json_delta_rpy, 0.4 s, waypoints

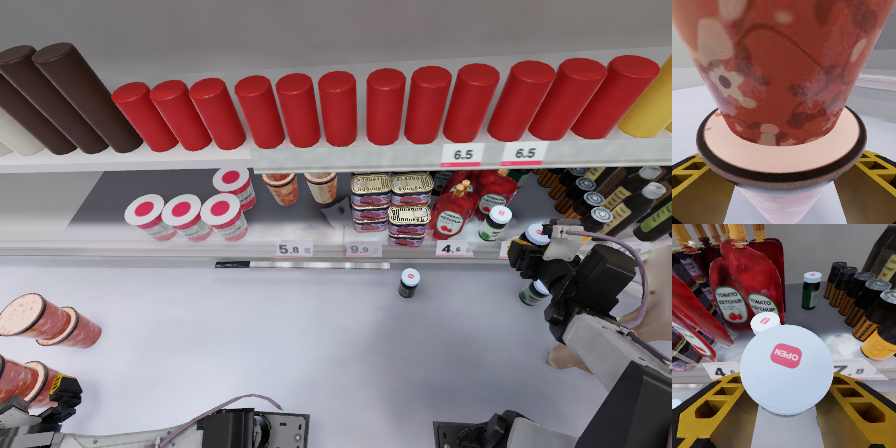R 374 -352 108, 91 1 -41, -1 -100 -5, 44. L 56 765 -25, 79 62 -6, 62 -79 2, 81. Camera 26 9 700, 56 10 -82, 5 -100 -8

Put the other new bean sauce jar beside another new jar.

{"right": {"position": {"x": 7.1, "y": -65.2, "z": 7.5}, "rotation": {"roll": -2.3, "pitch": -3.6, "yaw": -1.8}, "grip": 0.40}, "left": {"position": {"x": 0.0, "y": 0.2, "z": 0.8}, "rotation": {"roll": 0.2, "pitch": 0.1, "yaw": 0.0}, "grip": 0.80}}
